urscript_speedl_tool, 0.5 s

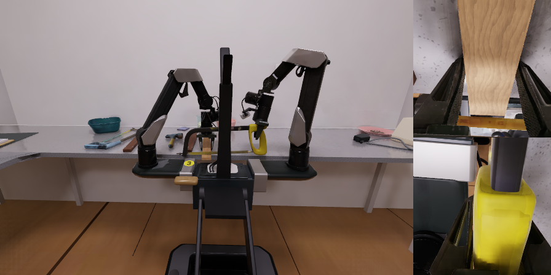R 241 277 878, -19 98 -2, -1 2 100, 25. L 0 372 962, 1 100 -7, 100 -1 -1, 45. Camera 389, 0 31 95, 100 0 0

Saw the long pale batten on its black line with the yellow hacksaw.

speedl(in_tool([-0.005, 0.000, -0.001, 0.00, 0.00, 0.00]), a=5) # right
rq_move(203) # right
speedl(in_tool([0.000, 0.000, 0.000, 0.00, 0.00, 0.00]), a=5) # left
rq_move(255) # left
